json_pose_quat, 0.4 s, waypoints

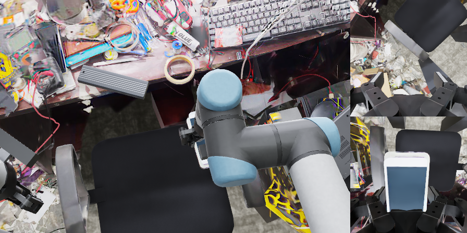R 414 -136 222, -1 0 -100, -11 99 0, 69. L 330 271 330, 2 0 -100, -67 -74 -1, 85. Camera 155 -22 1157, 33 -5 -94, -14 -99 0
{"right": {"position": [0.414, -0.136, 0.222], "rotation": [0.007, 0.054, -0.999, 0.000], "gripper": 0.069}, "left": {"position": [0.330, 0.271, 0.330], "rotation": [0.003, -0.933, 0.359, -0.010], "gripper": 0.085}}

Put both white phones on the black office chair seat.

{"right": {"position": [0.410, -0.124, 0.235], "rotation": [0.001, 0.037, -0.999, 0.003], "gripper": 0.029}}
